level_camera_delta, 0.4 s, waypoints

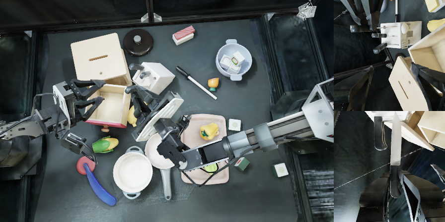R -73 519 184, -54 23 81, -62 53 -57, 11. L -170 533 185, 74 43 52, -30 90 -31, 60. Camera 714, 1 97 24, 100 -1 0

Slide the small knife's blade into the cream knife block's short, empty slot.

R503507503500500500489 L500500500
